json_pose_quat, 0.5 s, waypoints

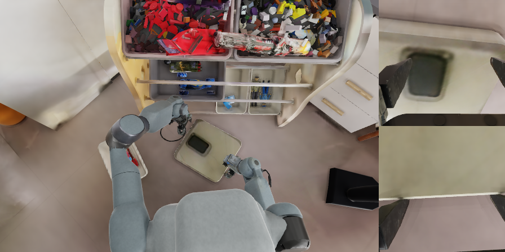R 259 -201 32, 14 16 -98, 77 -63 1, 93. L 493 25 116, -11 -19 -98, 87 -49 0, 88. Camera 102 48 1452, 29 -3 -96, -9 -100 0
{"right": {"position": [0.259, -0.201, 0.032], "rotation": [0.041, -0.899, -0.425, -0.099], "gripper": 0.093}, "left": {"position": [0.493, 0.025, 0.116], "rotation": [0.056, 0.859, 0.500, -0.094], "gripper": 0.088}}

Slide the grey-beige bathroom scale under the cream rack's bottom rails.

{"right": {"position": [0.258, -0.158, 0.047], "rotation": [0.044, -0.908, -0.401, -0.110], "gripper": 0.092}, "left": {"gripper": 0.087}}
